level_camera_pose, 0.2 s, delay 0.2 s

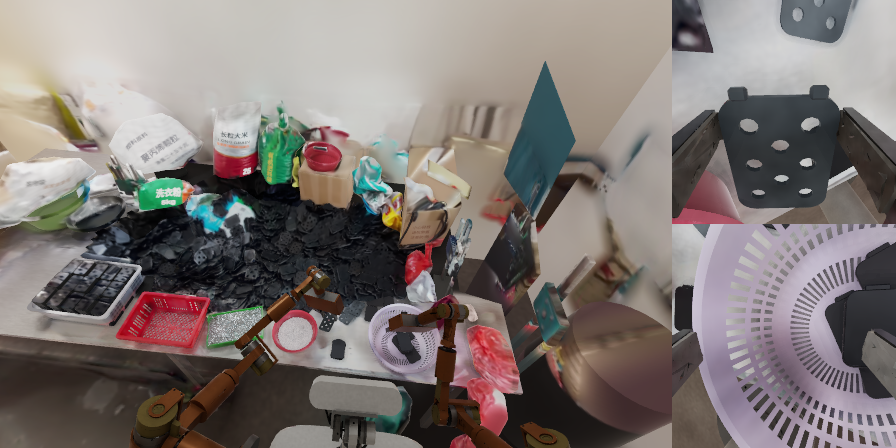R 257 1170 565, -37 91 20, 93 35 14, 74. L -12 1243 661, 23 96 -14, 87 -27 -42, 54. Camera 1322, 1 71 70, 100 -1 0
R564793391463591520593535514074 L497811415523596486587473458054

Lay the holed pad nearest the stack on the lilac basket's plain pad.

R557788390443580517582555512074 L502803412545587481580451464048
